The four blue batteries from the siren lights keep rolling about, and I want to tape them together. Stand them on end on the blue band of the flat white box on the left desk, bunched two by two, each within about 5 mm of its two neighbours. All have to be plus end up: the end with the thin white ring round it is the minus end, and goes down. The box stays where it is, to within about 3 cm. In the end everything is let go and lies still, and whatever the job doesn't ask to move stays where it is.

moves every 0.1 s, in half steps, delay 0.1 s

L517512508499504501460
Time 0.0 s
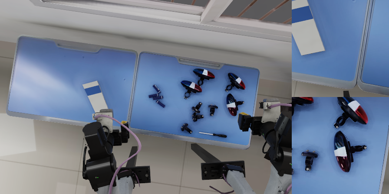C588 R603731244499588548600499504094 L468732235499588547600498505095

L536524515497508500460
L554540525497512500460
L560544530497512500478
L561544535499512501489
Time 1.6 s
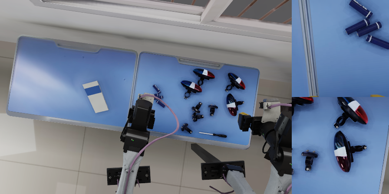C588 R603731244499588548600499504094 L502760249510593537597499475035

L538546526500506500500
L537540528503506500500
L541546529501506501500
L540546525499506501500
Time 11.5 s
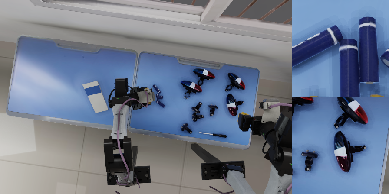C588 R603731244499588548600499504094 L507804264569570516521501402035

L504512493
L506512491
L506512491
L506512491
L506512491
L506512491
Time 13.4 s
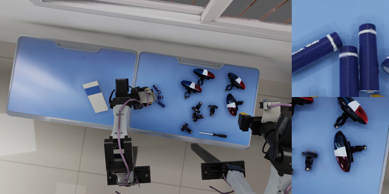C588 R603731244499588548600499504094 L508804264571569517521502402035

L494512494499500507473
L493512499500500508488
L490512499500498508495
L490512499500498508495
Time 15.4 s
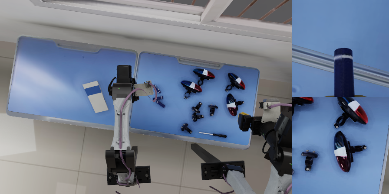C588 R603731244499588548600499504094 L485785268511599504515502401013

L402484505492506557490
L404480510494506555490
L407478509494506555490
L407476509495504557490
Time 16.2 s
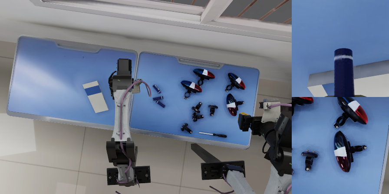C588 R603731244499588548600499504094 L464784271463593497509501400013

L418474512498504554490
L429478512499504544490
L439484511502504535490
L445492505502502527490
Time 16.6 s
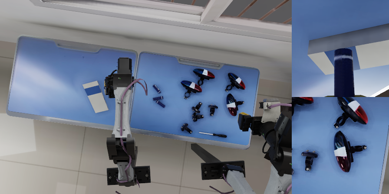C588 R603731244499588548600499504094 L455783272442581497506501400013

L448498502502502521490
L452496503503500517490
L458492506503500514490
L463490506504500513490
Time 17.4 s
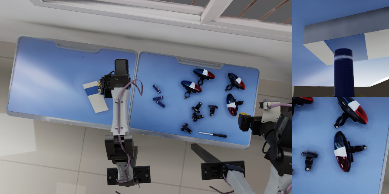C588 R603731244499588548600499504094 L448786272434575498504501400013

L477488500501498507490
L480484503501498507490
L482484502501498507490
L482484502501498507490
L482484502503498506490
L482486502503498506490
L482486502503498506490
L482486502503498506490
L482486502501498507490
L482486502501498507490
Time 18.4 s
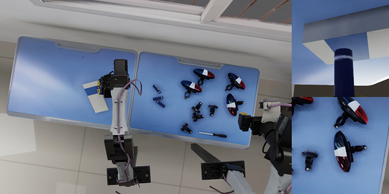C588 R603731244499588548600499504094 L447786272434575498504501400013

L483486500
L486488500
L487488502
L487488502
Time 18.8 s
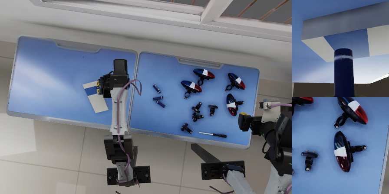C588 R603731244499588548600499504094 L446786272433574498505501400013

L487488502
L487488502
L487488502
L490488502
L493490501
L497492503
L499492504
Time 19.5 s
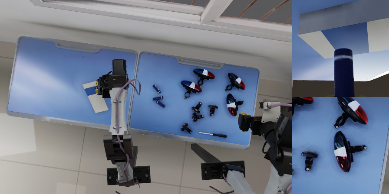C588 R603731244499588548600499504094 L445785272432573497505501400013

L499492504
L499492504
L499492504
L489502503
L479512502
L482514502
L483522497
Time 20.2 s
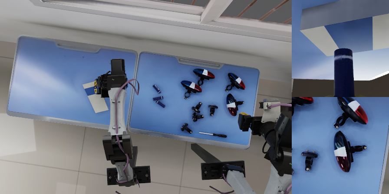C588 R603731244499588548600499504094 L442785273432573498506502400013

L489526497
L491528497
L491526497
L491526497
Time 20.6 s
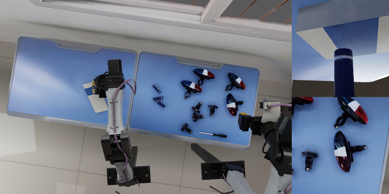C588 R603731244499588548600499504094 L440787273431573498505503400013

L494528497
L496530496
L497532497
L500530494
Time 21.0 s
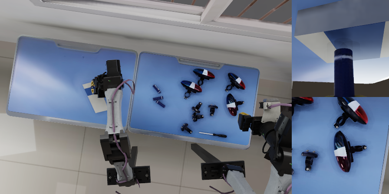C588 R603731244499588548600499504094 L439789273431573499505503400013

L500524494
L501518493
L501518493
L501518493
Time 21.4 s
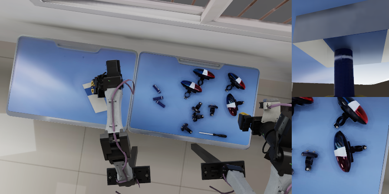C588 R603731244499588548600499504094 L439790273431572498505503400013

L501518493
L501518493
L501518493
L504518493
L504516493
L504516493497500494490
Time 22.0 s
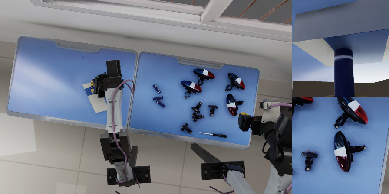C588 R603731244499588548600499504094 L438790273430571499505503400013

L504516493497500494490
L506502491497500494490
L507486490497500494490
L506490489497500494490
L506494489497500494490
L506498489497500494490
L504502490497500494490
L507502490499500493490
L506502491499500493490
L507502490497500494490
L507502490497500494490
L507502490497500494490
L504502490497500494490
L507502490497500494490
L506502491497500494490
L504502490497500494490
L504502490497500494490
L507502490497500494490
L506502491497500494490
L506502489497500494490
L506502489497500494490
L506488491497500494490
L506474491497500494490
L506474491497500494490
L504474493497500494490
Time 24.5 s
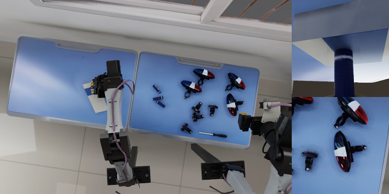C588 R603731244499588548600499504094 L439790273430571498505502400013

L504478499
L504480501
L503486503
L503492503
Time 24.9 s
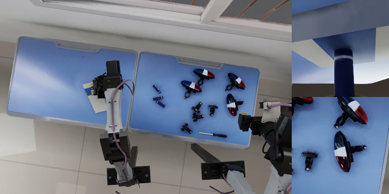C588 R603731244499588548600499504094 L439790272431572497505500400013

L503496503
L503502503
L503502503
L503502503
L503502503
L504502501
L504502501
L504502501
L504502501
L504502501
L501500501501500499522
L500500500500500500522
L500498500500500500517
L500496503
L514496506500504500500
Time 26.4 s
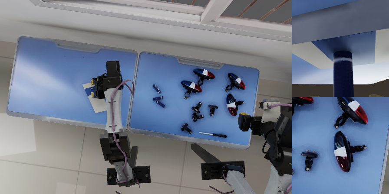C588 R603731244499588548600499504094 L439791271431572497505500400033

L526496508500506500500
L541494509500510500500
L551490508500512500500
L564476504501510499500
L569460501504506499500
L582428488506508491500
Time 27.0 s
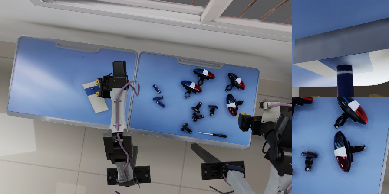C588 R603731244499588548600499504094 L447792272431572498499497400034

L593400479508510486500
L596390476510514482500
L593396474511518480500
L589418472508520480500
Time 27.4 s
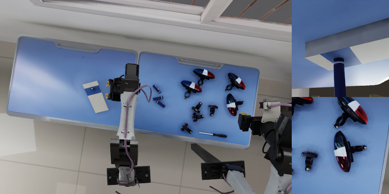C588 R603731244499588548600499504094 L461781269436577505491498400034

L589444469504520482500
L592462464498522482500
L594470464497522483500
L596472462498522482500
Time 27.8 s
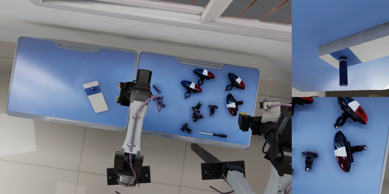C588 R603731244499588548600499504094 L474777265443582511479499402034

L594474464500522483500
L593476462501522482500
L593480462501520482500
L594484464500520480500
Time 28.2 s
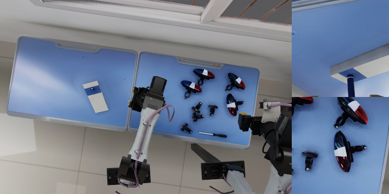C588 R603731244499588548600499504094 L489777260451586516466498406034

L593486465500520480500
L565484474501514484500
L562490474501514484500
L570496474500516483500
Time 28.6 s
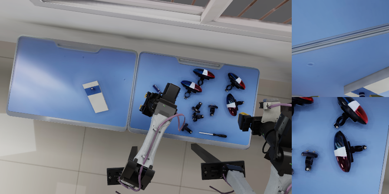C588 R603731244499588548600499504094 L501778256458589518456498410034

L583504472500520480500
L586518481500522480500
L575528489501520482500
L561530498503516483500
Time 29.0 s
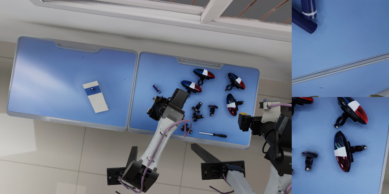C588 R603731244499588548600499504094 L511783251465592519447497415034

L550530504503512486500
L541520507501510487500
L534522508501508490500
L528522508501506493500
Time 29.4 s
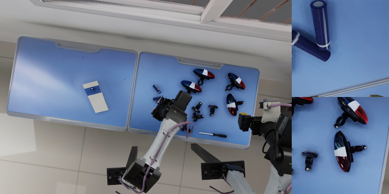C588 R603731244499588548600499504094 L515787252470593520444500417034

L524522507500506494500
L524520507501504496500
L523516505501504496500
L523516505501504496500
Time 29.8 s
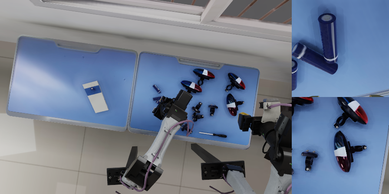C588 R603731244499588548600499504094 L516791253470593520444500417034

L520516505501504496500
L520514505501504496500
L517508503
L517502503
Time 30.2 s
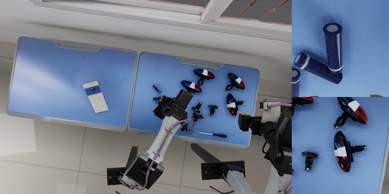C588 R603731244499588548600499504094 L517794254471593521443501418034

L516500501
L516500498
L516500498
L514500497
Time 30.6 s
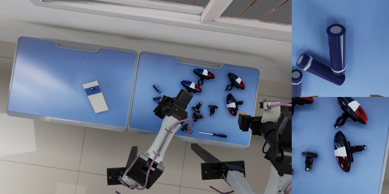C588 R603731244499588548600499504094 L518794254471593521443501418034

L514498497
L514498497
L516498498
L516498498
L514498497
L516498498
L514498500
L514498500
L516498498
L516498498
L516498498
L516498498
L513498498
L511498500
L507498501
L506498503
L506496503
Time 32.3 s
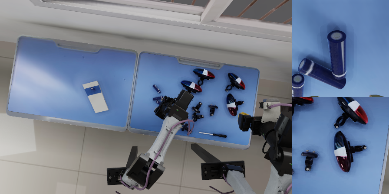C588 R603731244499588548600499504094 L518794253472594521442501418034

L506496503
L506496503
L507514504
L507528504
L507528504
L506530503
L506526503
L506524503
